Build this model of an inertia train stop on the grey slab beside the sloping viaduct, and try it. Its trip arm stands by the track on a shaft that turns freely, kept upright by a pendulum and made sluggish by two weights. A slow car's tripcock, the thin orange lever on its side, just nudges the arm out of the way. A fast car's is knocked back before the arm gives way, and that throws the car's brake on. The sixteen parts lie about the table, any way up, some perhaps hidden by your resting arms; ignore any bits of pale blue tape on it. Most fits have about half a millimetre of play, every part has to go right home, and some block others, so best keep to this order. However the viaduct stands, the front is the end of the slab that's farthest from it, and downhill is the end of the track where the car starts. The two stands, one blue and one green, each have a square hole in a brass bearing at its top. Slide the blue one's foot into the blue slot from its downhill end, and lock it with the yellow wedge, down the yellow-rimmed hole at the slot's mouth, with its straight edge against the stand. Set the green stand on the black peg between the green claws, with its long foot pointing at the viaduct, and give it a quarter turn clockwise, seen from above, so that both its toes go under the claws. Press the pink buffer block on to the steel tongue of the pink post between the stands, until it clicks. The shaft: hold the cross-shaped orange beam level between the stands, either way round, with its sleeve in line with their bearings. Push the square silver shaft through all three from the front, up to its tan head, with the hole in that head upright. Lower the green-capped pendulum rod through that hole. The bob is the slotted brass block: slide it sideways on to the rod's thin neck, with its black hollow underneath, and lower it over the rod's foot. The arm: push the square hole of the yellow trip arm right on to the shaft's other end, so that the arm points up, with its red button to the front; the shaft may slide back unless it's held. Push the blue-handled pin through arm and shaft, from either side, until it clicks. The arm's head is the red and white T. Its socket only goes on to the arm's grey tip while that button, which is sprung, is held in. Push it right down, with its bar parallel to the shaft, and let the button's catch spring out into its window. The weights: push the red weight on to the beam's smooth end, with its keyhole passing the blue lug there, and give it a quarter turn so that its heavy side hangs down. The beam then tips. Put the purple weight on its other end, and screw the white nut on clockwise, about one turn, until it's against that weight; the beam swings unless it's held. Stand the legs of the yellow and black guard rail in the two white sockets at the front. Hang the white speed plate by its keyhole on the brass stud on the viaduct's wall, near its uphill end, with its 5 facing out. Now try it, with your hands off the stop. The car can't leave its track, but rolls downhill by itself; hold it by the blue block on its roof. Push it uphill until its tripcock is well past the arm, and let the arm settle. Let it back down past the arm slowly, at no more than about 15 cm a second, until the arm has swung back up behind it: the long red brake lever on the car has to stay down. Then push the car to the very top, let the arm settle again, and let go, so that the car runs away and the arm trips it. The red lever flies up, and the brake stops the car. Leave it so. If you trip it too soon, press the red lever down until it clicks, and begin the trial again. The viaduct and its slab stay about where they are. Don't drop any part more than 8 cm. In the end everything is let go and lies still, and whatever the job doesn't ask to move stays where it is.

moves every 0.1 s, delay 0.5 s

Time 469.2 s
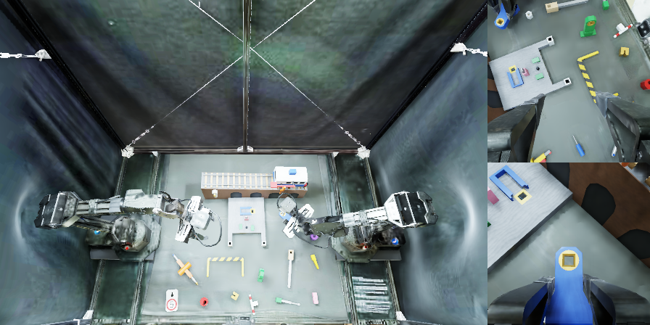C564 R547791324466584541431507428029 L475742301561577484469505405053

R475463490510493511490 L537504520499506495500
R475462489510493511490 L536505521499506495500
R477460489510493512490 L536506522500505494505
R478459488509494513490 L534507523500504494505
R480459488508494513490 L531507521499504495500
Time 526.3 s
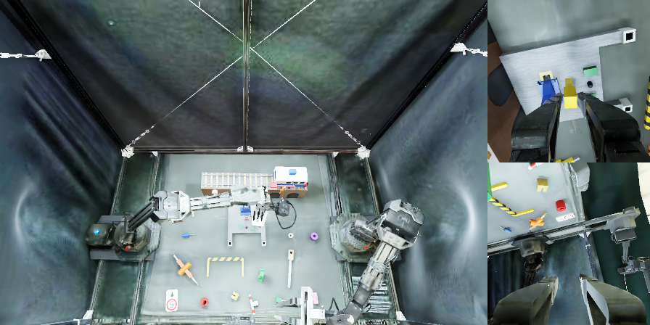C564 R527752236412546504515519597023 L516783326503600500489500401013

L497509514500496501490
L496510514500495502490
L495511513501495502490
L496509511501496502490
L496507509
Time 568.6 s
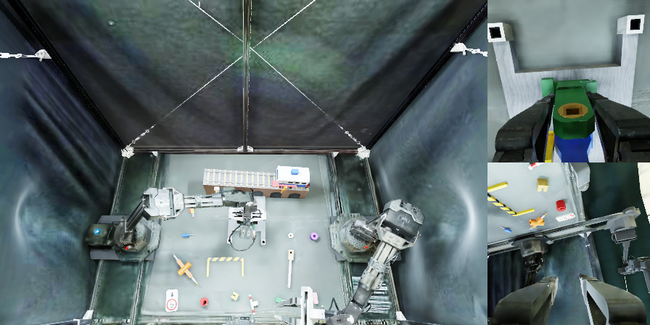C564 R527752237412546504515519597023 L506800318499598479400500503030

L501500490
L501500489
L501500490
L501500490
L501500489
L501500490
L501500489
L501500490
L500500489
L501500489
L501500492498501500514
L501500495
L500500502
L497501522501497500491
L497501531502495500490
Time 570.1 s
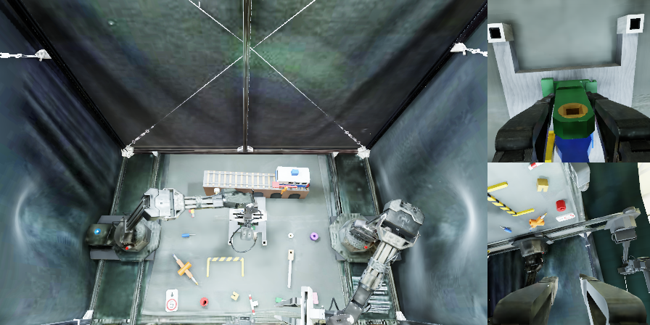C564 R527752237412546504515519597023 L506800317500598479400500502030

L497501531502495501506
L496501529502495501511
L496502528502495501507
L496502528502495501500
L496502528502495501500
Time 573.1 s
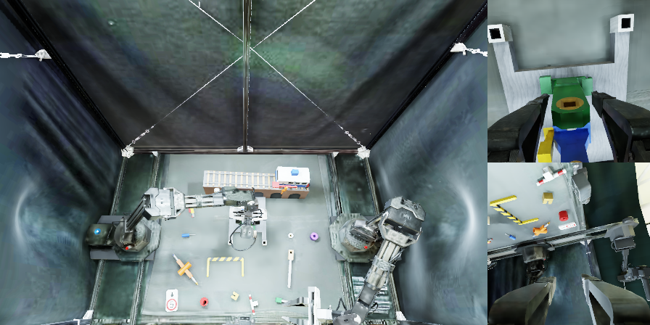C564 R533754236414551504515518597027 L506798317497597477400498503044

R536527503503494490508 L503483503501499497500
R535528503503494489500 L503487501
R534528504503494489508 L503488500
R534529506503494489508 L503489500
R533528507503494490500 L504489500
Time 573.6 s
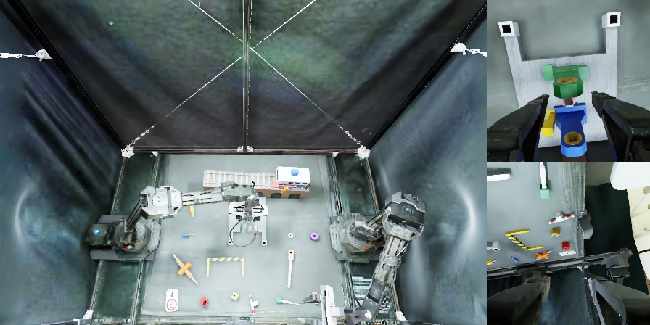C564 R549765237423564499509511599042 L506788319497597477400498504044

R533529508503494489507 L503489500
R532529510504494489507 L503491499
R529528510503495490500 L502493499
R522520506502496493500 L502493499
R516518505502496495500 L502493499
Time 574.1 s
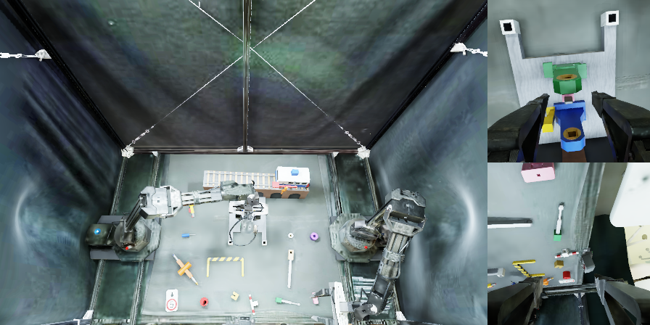C564 R563776239434575497502506600055 L506787320498597478400499504044

R513518506502497496500 L502494500
R512519506502497496500 L502494499
R510518505502498496500 L502494499
R509516505503498496500 L501496500
R508514505502499496500
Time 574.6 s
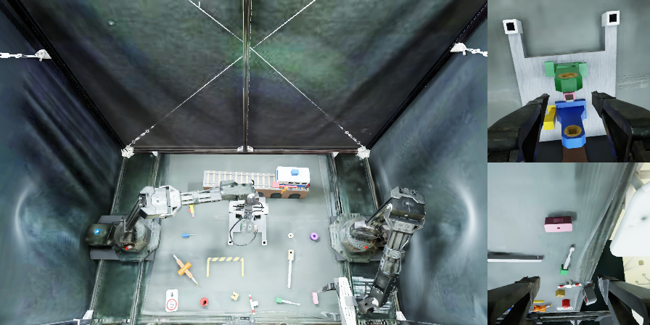C564 R574786243445583496497503600061 L506786320499597478400499504044

R507514505502499497500
R507514506503499497500
R506513506503499497500
R506512504502499498500
R505510504502499498500
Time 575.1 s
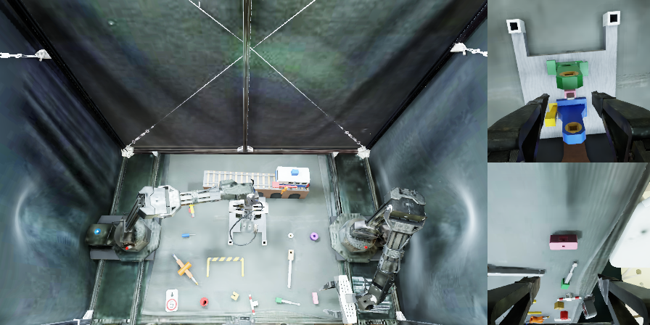C564 R577791244448586495494502600061 L507785320500598478400501503044

R504507503
R503506503
R503506503
R503505503
R503506504
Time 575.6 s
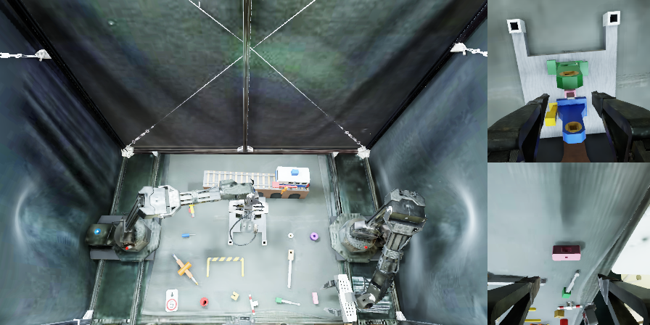C564 R578795245451587495493501600061 L507784320500598478400501503044

R503506504
R503505503
R502505502
R503505503
R502505502
R503505503
R502505503
R498513503
R495519502
R493520503
R494519503
R496517504
R497515505
R497514504
R499511504
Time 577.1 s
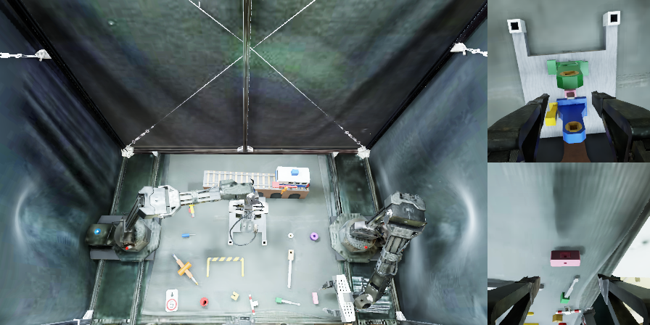C564 R577797245451587495492501600061 L507784320500598478400501503044

R499511505
R498512505
R498512505
R500510505
R501507504
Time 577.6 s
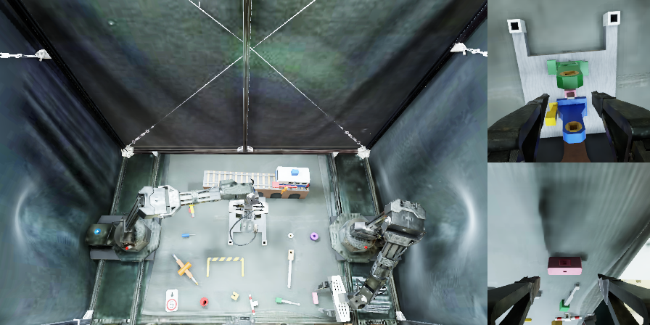C564 R574802244451587495492501600061 L507784320500598478400501503044

R502506504
R502505504
R502505504
R502505504
R502505504
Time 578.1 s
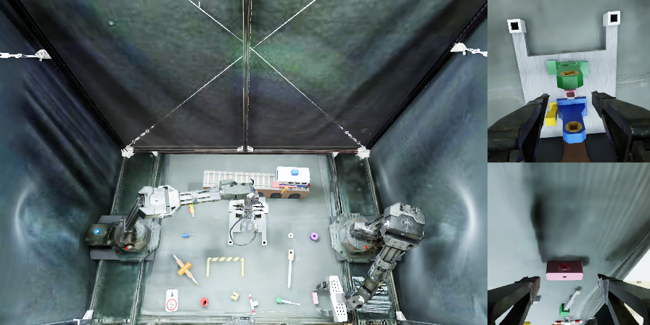C564 R573805244451587495492501600061 L507784320500598478400501503044

R502505505
R502504504
R501502503
R501502503
R501502502
R500502501
R500502501
R500502502
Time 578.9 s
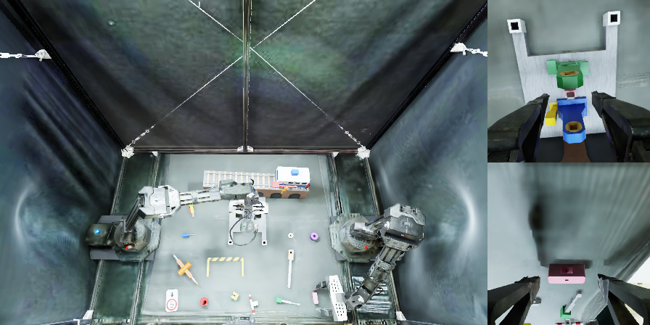C564 R573805245451587496492500600061 L507784320500598478400501503044

R501501502
R501501502
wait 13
R500500499500500499465
R500500499500500499465
R499500499500500500479
R499499499500500500489
R499499499500500500489
R499500499500500500489
R499499498
R499499498
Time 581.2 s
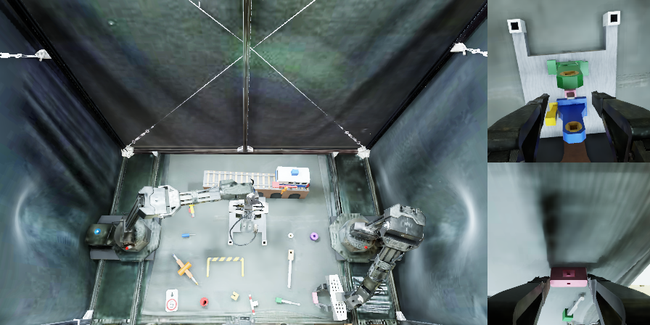C564 R574806246452588497492500600039 L507784320500598478400501503044

hold
hold
hold
R499499498
hold
hold
R499500498
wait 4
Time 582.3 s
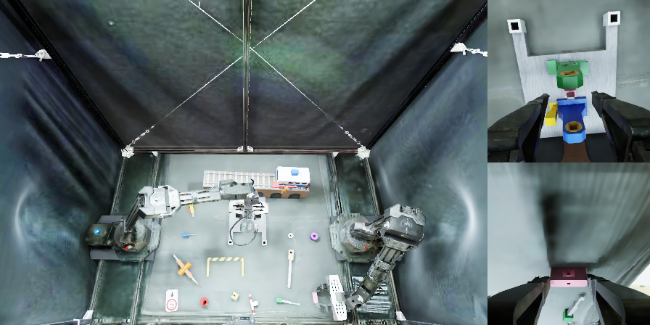C564 R574806246452588497492500600039 L507784320500598478400501503044

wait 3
R500492501 L500491505499495501500
R500485500 L500480510498489502500
R500486499 L500478514496483503500
R500491499 L498482519496479503500
R500495498 L498487518495477503500
R500496498 L498490517495477503500
R500496498 L498490516495478503500
R499496498 L499490516495478504500
R499496499 L499490515495478504500
R500496498 L498491515495478504500
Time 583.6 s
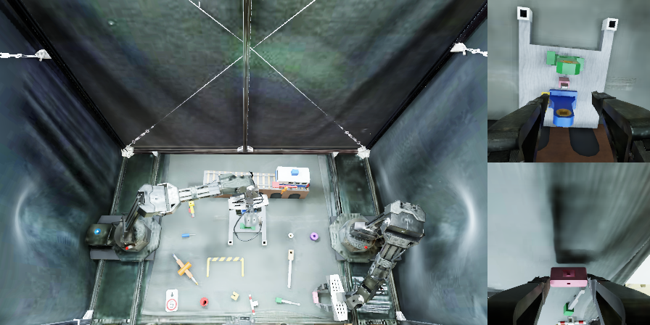C564 R574803246453588498493499600039 L506779323500597475401496486044

R500496498 L498493515495479504500
R500496498 L499493514496482503500
R499496498 L500494511497485502500
R500496498 L500494510497487502500
R500496498 L499493510497488502500
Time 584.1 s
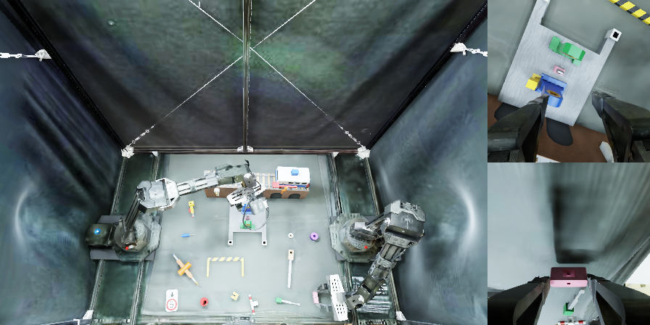C564 R574803246453588498493499600039 L504775329504595468414486450044

R499496498 L499493510497488502500
R500496498 L500493510497489502500
R500496498 L500495508498493501500
R500496498 L501497506499497500500
R499496498 L501499504
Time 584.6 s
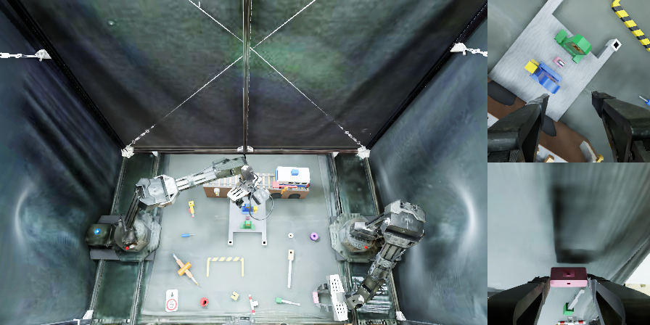C564 R574803246453588498493499600039 L503773333506593464430478432044

R499496498 L502500503
R500498499 L502500503
R500498499 L501500503
R500498499 L502500503
R500498499 L501500503
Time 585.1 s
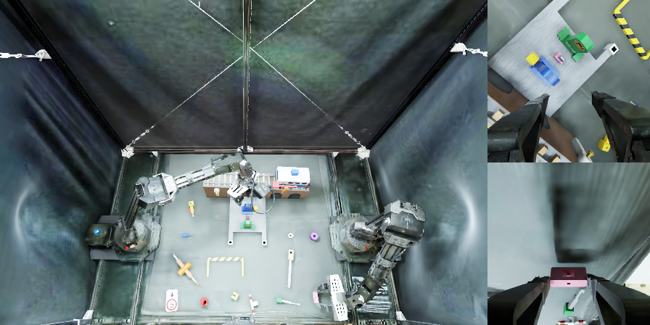C564 R574803246453588497493499600039 L502771335508592462438475425044

R500498499 L502500503
R500498499 L502500503
R500498499 L502500503
R499498499 L501501503
R499498499 L501501503
R500498499 L501501504
R500498499 L501501503
R494487502498506502490 L501501503
R489475505496511503490 L501501503
R485472509494517504490 L501502503
R484475512493520504490 L501502503
R485479513493522504490 L501502503
R485481514493522504490 L501502503
R486483514493522504490 L501502503
R486485514493522504490 L500503503
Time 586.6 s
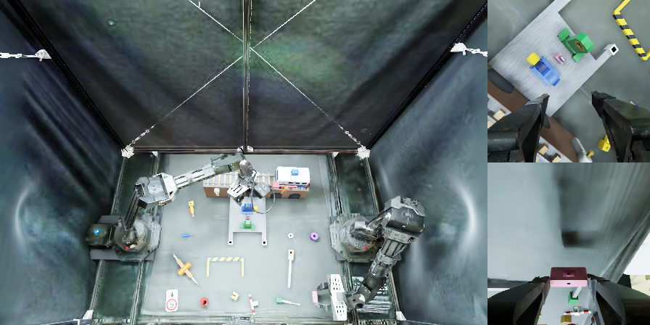C564 R571798247450587499501502600039 L503771335508592462438475425044

R487486514493522504490 L500502501
R487486514493521504490
R487487514493521504490
R487487514493522505490
R488488514493522505490
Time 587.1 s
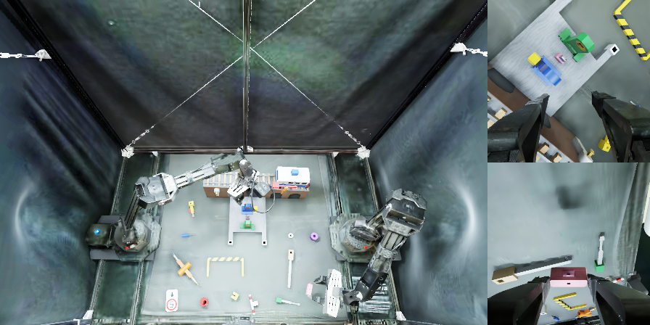C564 R565790253447584508533512594039 L503771336509592462439475425044

R488488514493522505490
R488488514493521505490
R488489514493521506490
R488489514493521506490
R488489513493521506490
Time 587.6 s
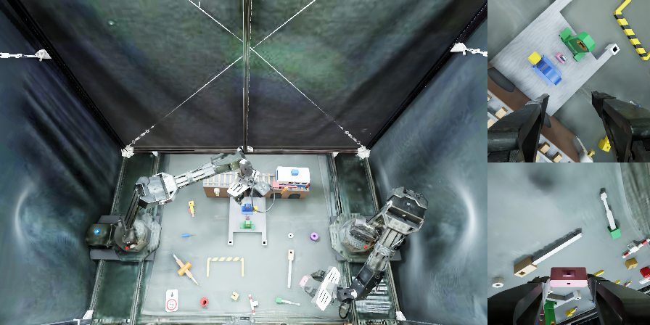C564 R559785260446582518561524576039 L503771336509592462439475425044

R488490514494522507490
R489491513494522507490
R489492514494521507490
R489493514495521507490
R488493514495521508490
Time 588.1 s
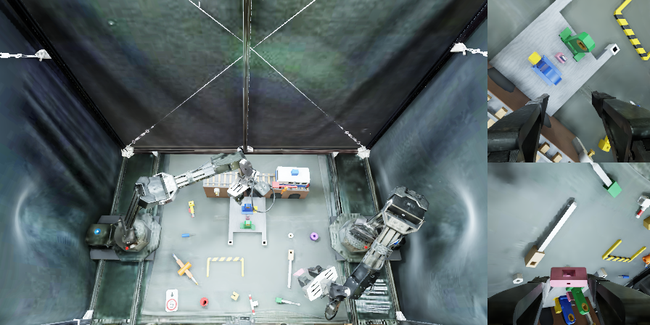C564 R554781267447580528580535549039 L503771336509592462439475425044

R488493513495521508490
R488493514495521508490
R488493513495520508490
R488494514495520509490
R488494513496520509490
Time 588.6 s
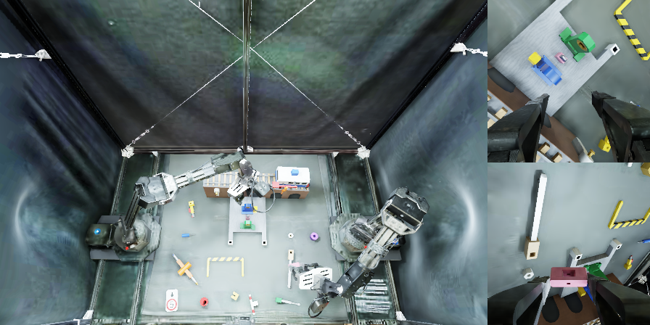C564 R549777274450578537587547516039 L503771336509592462439475425044

R491495508498513506490
R492495507498512506490
R492496507497512507490
R492496507497512507490
R494497505498508504490
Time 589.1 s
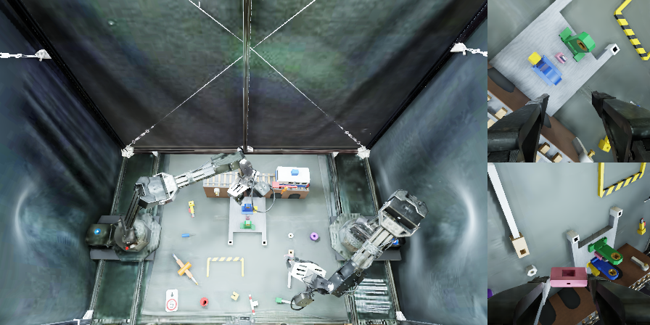C564 R545774280455576547580557484039 L503771336508592462439475425044

R494497504499507504490
R493497505499509505490
R493497506498510505490
R493497506498510506490
R494497504499507505490
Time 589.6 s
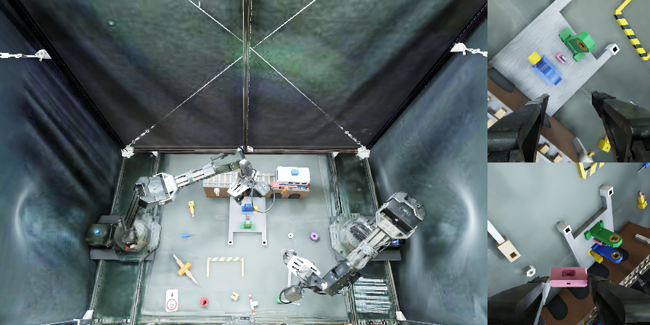C564 R542772284458574552571563468039 L503771336508592462439475425044

R496498502500504503490
R497499500
R497499499
R497499499
R497499500
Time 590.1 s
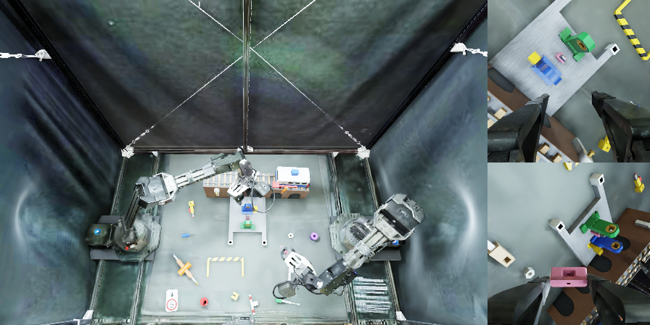C564 R540772286460573555562566458039 L503771336508592462439475425044

R497498499
R497498499
R497499499
R497499499
R497499499
R497499499
R498499500
R498499499
hold
R495498505498507504490
R492496510497514508490
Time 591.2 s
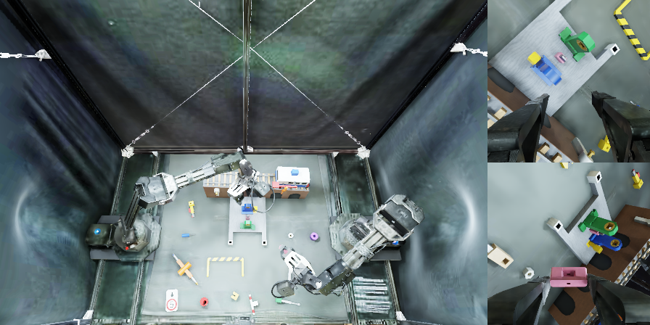C564 R540771287461573556561567456039 L503771336508592462439475425044

R490495514497518510490
R490495514497519511490
R489495514497519511490
R489495514497519511490
R489495514498519512490
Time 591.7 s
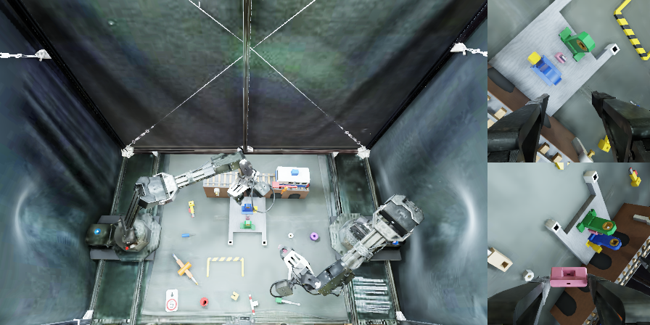C564 R539771287461572557556568452039 L503771336508592462439475425044

R489496514498519512490
R489496514498519513490
R489496513498519513490
R489496513499518513490
R489496514499518513490
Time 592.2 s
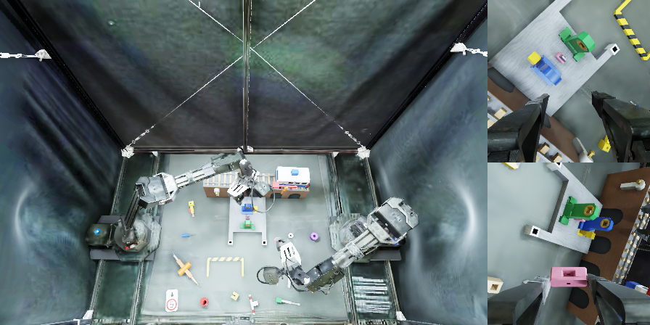C564 R534769293468570564527572435039 L503771336508592462439475425044

R488496514499518514490
R487497514499518514490
R487497514500517514490
R488497514500517514490
R488498514500517515490
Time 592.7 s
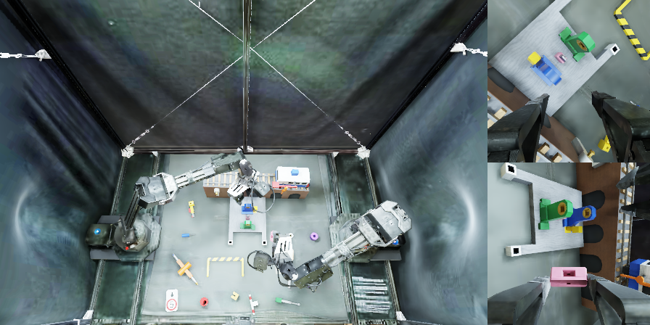C564 R530769299475567570492571430039 L503771336508592462439475425044

R488498514500517515490
R487499515501517515490
R487499514501517515490
R487499515502516516490
R487500514502516516490
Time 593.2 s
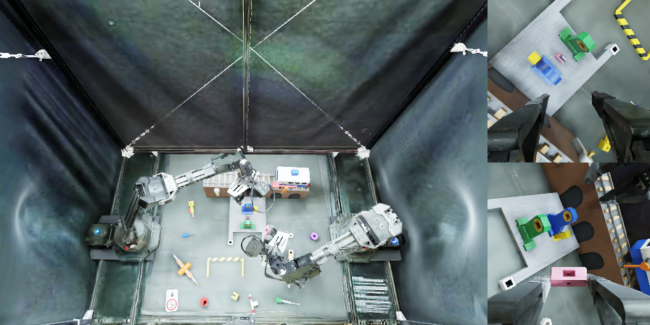C564 R525768305481563575458564436039 L503771336508592462439475425044

R487501515502516516490
R486502515502516516490
R486503516502516516490
R486504515502515517490
R486506515503515517490
